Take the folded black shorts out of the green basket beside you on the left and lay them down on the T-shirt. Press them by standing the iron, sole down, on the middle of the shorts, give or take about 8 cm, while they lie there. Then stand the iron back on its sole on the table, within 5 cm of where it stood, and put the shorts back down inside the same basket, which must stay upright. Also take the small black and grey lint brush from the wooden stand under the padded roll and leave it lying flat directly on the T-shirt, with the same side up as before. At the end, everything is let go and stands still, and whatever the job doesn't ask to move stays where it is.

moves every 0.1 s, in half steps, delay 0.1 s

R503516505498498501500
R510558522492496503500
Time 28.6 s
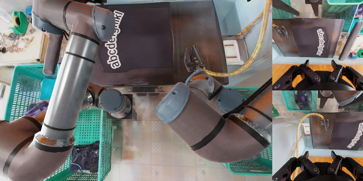C574 R614620376503588548400503501087 L446621384501587548400500502088

R515624545483492504500
R513704565472486504500
R497782573460482504500
R492742558466484503500
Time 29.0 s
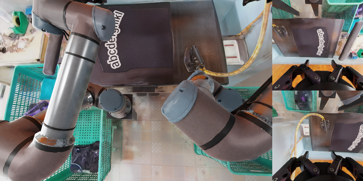C574 R616632380500590543400502497087 L446621384501587548400500502088

R465788542461482502500
R466714524471486500500
R441760505466482498500
R450696496473486498500
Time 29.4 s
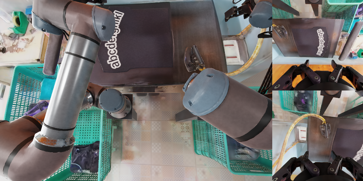C574 R613663387497596529400500490087 L446621384501587548400500502088

R428740473467482497500
R409760444462478493500
R423712447470482493500
R416712425469480492500
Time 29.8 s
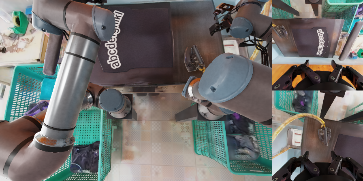C574 R606691385496599515401499483087 L446621384501587548400500502088

R424684418471482492500
R437650424477486494500
R455604441482490495500
R472564461491494497500
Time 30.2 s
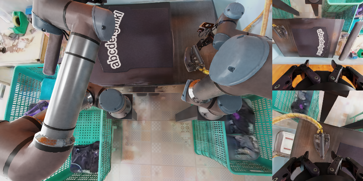C574 R596714376499600503403500476087 L446621384501587548400500502088

R486534478494496499500
R492518488
R497508495
R498504497
